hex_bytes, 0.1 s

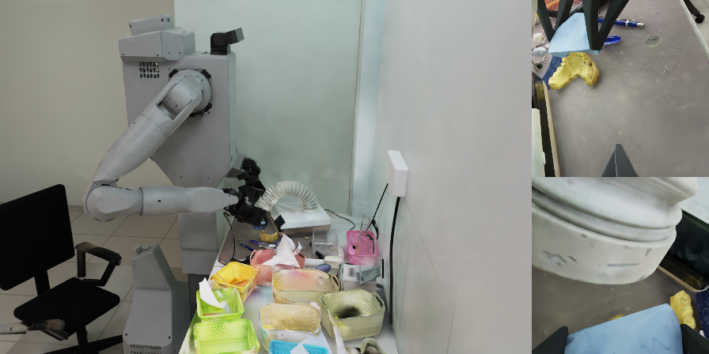R -25 814 1725, 50 67 55, 77 -4 -64, 62. L -57 806 1883, 3 42 -91, -91 38 15, 0. Camera 883, 0 34 94, 100 0 0

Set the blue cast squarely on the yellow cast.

7E281F7F781981F80D6D9800800800800800800FFF
